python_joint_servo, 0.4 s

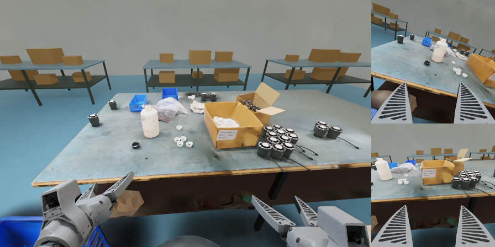R joints -160 5 7 -163 6 -6 8, 157 -248 144, 92 2 -38, 1 -100 -3, 119. L joints 140 -17 -9 -167 -16 30 -10, 220 263 153, 93 2 -36, 13 -94 30, 119. Base. Camera -116 25 570, 86 0 -50, 0 -100 1
right.servo_j([-2.794, 0.093, 0.121, -2.850, 0.102, -0.103, 0.146])
right.gripper.move(0.119)
left.servo_j([2.448, -0.300, -0.154, -2.909, -0.283, 0.526, -0.176])
left.gripper.move(0.119)
base.move(0.000, 0.000, 0.000)

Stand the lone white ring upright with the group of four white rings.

base.move(0.019, -0.006, -0.031)
